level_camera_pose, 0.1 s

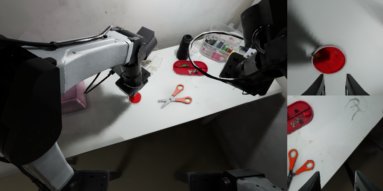R 248 381 225, 22 91 35, 86 0 -52, 40. L -40 514 262, 1 100 2, 67 -2 74, 26. Camera 569, -2 91 42, 100 2 0
R562595306522591535586500448040 L490629315501600502567498574026

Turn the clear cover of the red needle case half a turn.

R562595306521591535585500448042 L489630314499600499566502575026
